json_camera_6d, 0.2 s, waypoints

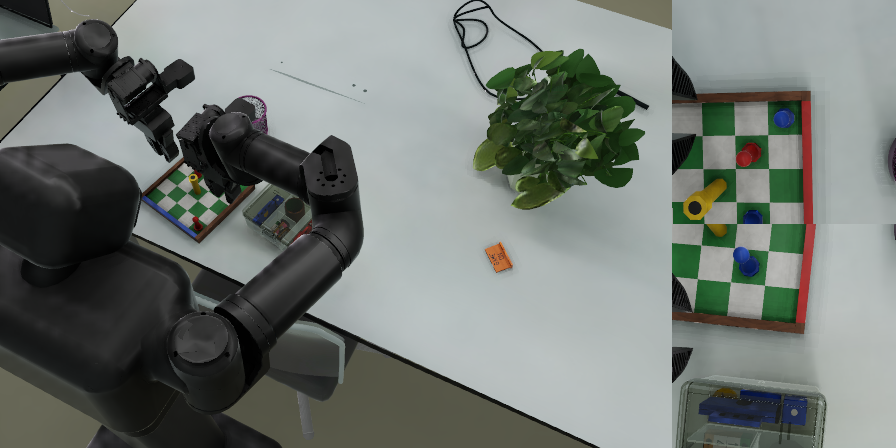R -238 -65 1366, 1 47 88, 84 47 -26, 23. L -379 -159 1414, 4 49 87, 76 55 -34, 23. Camera 1236, 0 -51 -86
{"right": {"position": [-0.238, -0.065, 1.366], "rotation": [0.540, -0.745, 0.391, 0.842, 0.472, -0.263], "gripper": 0.023}, "left": {"position": [-0.379, -0.159, 1.414], "rotation": [0.650, -0.673, 0.352, 0.759, 0.554, -0.343], "gripper": 0.023}}

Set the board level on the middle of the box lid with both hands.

{"right": {"position": [-0.245, -0.068, 1.369], "rotation": [0.577, -0.712, 0.401, 0.817, 0.505, -0.278], "gripper": 0.024}, "left": {"position": [-0.384, -0.160, 1.421], "rotation": [0.638, -0.673, 0.375, 0.770, 0.547, -0.328], "gripper": 0.024}}
